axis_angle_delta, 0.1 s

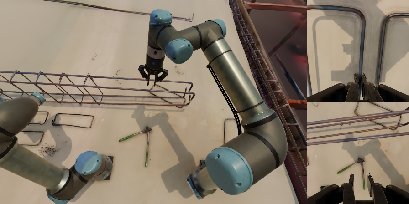R 348 43 433, -12 10 -99, -12 -99 -8, 28. L 261 918 35, 0 16 -99, -100 0 0, 7. Camera -108 21 1030, 50 1 -86, 4 -100 1

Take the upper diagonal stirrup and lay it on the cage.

right position: 0.0 0.0 0.0; gripper: 2.8
left position: -0.1 -0.1 -0.5; rotation: 0.79 -0.61 0.01 0.4; gripper: 0.0
